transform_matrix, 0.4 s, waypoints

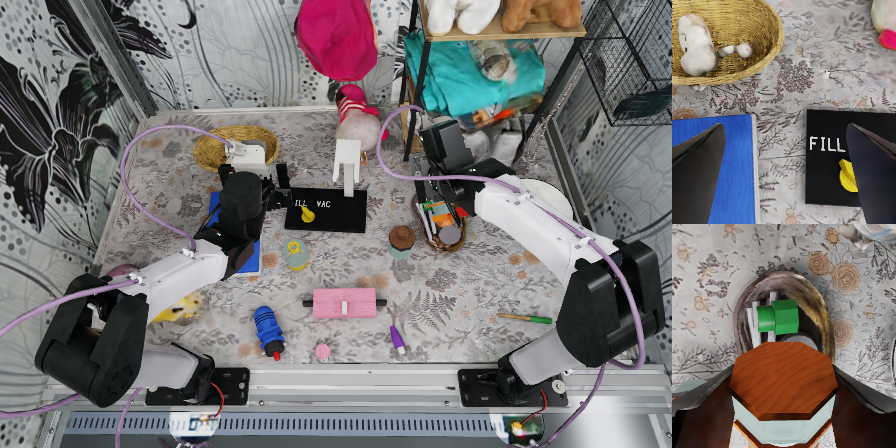R 382 -185 148, 70 -4 -71, 13 -97 18, 57. L 398 185 158, 97 -2 -25, -2 -100 1, 81. Camera -117 6 852, 50 3 -86, 1 -100 -3
right matrix: 0.703 0.128 0.699 0.382 0.220 -0.975 -0.042 -0.185 0.676 0.183 -0.713 0.148; gripper: 0.057
left matrix: 0.252 -0.021 0.968 0.398 0.004 -1.000 -0.023 0.185 0.968 0.010 -0.252 0.158; gripper: 0.081

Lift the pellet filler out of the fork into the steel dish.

right matrix: 0.723 0.124 0.680 0.385 0.225 -0.972 -0.061 -0.191 0.653 0.197 -0.731 0.134; gripper: 0.015
left matrix: 0.254 -0.021 0.967 0.397 0.003 -1.000 -0.022 0.185 0.967 0.009 -0.254 0.158
